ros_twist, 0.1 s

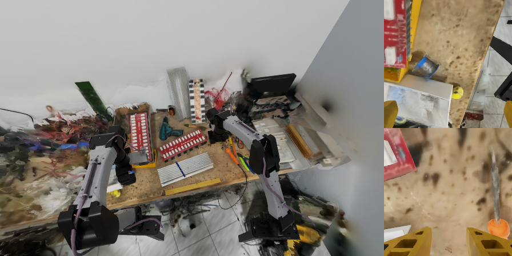R 422 -73 80, 12 2 -99, 21 -98 1, 30. L 194 344 185, 5 0 -100, -92 -40 -4, 94. Camera -103 52 866, 62 2 -78, 2 -100 0

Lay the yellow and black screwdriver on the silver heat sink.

right_twist: {linear: {x: 0.044, y: -0.073, z: -0.007}, angular: {x: -0.01, y: 0.00, z: -0.11}}
right_gripper: {position: 0.030}
left_twist: {linear: {x: 0.000, y: 0.000, z: 0.000}, angular: {x: 0.00, y: 0.00, z: 0.00}}
left_gripper: {position: 0.094}
